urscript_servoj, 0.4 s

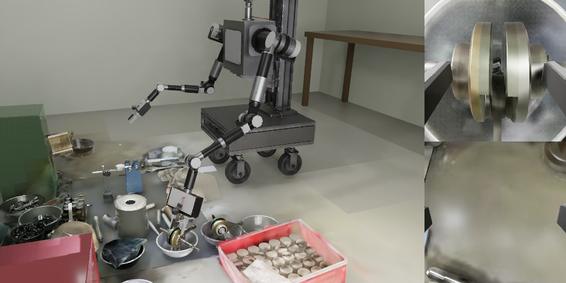R joints 109 -76 -88 -77 16 51 -5, 700 -431 286, 72 -2 -69, -2 -100 0, 82. L joints -110 -79 90 -46 1 45 -28, 673 664 111, 36 21 -91, 49 -87 0, 57. Torso joints 114. Base. Camera 991 2009 1007, -31 -89 -34, -94 33 0
servoj([1.8974, -1.3311, -1.5292, -1.3491, 0.2785, 0.8844, -0.0893]) # right
rq_move(0) # right
servoj([-1.9280, -1.3717, 1.5684, -0.8104, 0.0135, 0.7908, -0.4883]) # left
rq_move(77) # left
set_torso([0.114])
set_base([0.000, 0.000, 0.0000])

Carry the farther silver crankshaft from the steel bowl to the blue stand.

servoj([-1.9292, -1.3717, 1.5704, -0.8040, 0.0120, 0.7835, -0.4868]) # left
rq_move(102) # left
set_base([0.000, 0.000, -0.0004])
